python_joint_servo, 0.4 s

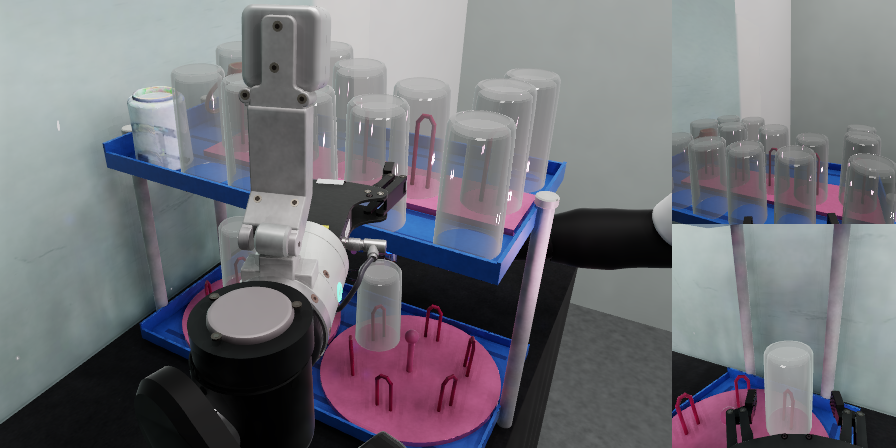R joints 28 15 -29 -61 27 -9 11, 671 -103 137, 90 44 0, 44 -90 0, 71. L joints 2 62 -20 -111 -69 27 -56, 397 181 421, 34 -94 0, -94 -34 0, 71. Camera 165 589 631, 44 -75 -49, -86 -50 0
right.servo_j([0.495, 0.256, -0.512, -1.057, 0.467, -0.150, 0.194])
right.gripper.move(0.071)
left.servo_j([0.033, 1.086, -0.356, -1.935, -1.196, 0.477, -0.978])
left.gripper.move(0.071)

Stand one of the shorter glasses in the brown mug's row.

right.servo_j([0.509, 0.216, -0.521, -1.010, 0.446, -0.172, 0.155])
right.gripper.move(0.072)
